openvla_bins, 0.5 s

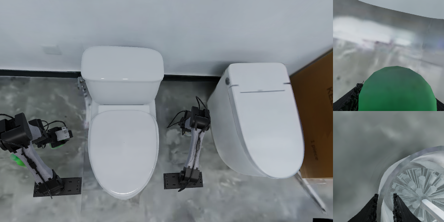R 146 90 1601, 10 -3 99, 86 51 -7, 16. L -584 146 1279, 30 3 95, 31 94 -13, 49. Camera 1591, 18 -31 -93

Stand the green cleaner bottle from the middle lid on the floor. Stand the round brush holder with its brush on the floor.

124 135 132 125 125 127 0 128 128 129 128 129 128 23
